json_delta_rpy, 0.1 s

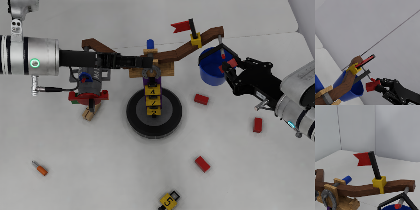R 422 -216 304, 84 42 -35, 44 -90 0, 20. L 404 -33 368, 6 -95 -32, -60 -29 75, 30. Camera 93 -28 799, 46 -5 -89, -11 -99 0

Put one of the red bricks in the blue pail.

{"right": {"position": {"x": 4.1, "y": -0.2, "z": -6.5}, "rotation": {"roll": 0.3, "pitch": 0.4, "yaw": -0.1}, "grip": 0.11}, "left": {"grip": 0.45}}
